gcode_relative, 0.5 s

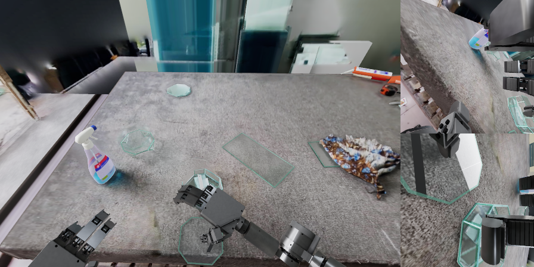R 332 15 45, 8 47 -88, -87 -40 -30, 119, tips -59 -31 151, -101 -167 146, -77 -188 143, -6 -90 65. L 230 300 103, 45 -2 -89, 88 -15 44, 79, tips -60 69 138, -74 156 130, -52 182 130, -11 105 32. Base. Camera 58 1 696, 72 0 -69, 0 -100 -1

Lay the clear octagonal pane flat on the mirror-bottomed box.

T1 G91 G1 X-4.2 Y8.6 Z-0.3 A0.2 B0.0 C0.0 S123.9
T2 G91 G1 X0.0 Y0.0 Z0.0 A0.0 B0.0 C0.0 S80.6
